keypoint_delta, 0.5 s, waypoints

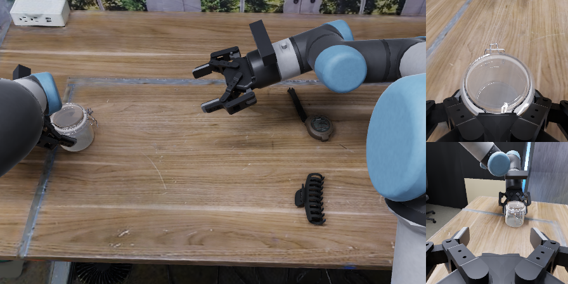R -24 694 621, -94 28 -20, -21 0 98, 85. L -316 824 629, 70 69 16, 22 1 -98, 76. Camera 869, 0 81 58, 100 0 0

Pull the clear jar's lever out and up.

R488507498493492526504493473 L517470493509485516519485485
